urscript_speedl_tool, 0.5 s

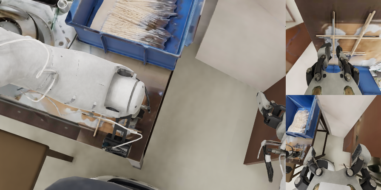R 301 713 167, 13 60 79, 99 2 -17, 120. L -42 971 184, 4 100 -1, -95 4 31, 15. Camera 996, 0 97 24, 100 0 0

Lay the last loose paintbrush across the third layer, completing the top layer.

speedl(in_tool([0.000, 0.000, 0.000, 0.00, 0.00, 0.00]), a=5) # right
rq_move(0) # right
speedl(in_tool([0.000, 0.001, -0.084, -0.01, 0.00, 0.00]), a=5) # left
rq_move(185) # left
